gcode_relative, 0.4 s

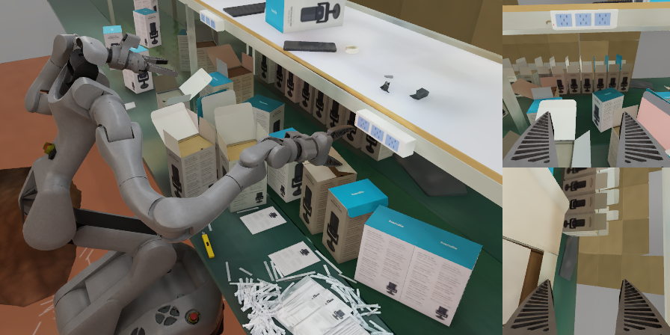R 689 -357 313, 94 17 -30, 30 5 95, 119. L 333 320 408, 93 -1 -37, -2 -100 -3, 119. Base. Camera -161 -1316 1078, 38 73 -56, 89 -46 0

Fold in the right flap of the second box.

T1 G91 G1 X-18.9 Y7.3 Z0.3 A-0.1 B0.0 C-0.1 S119.8
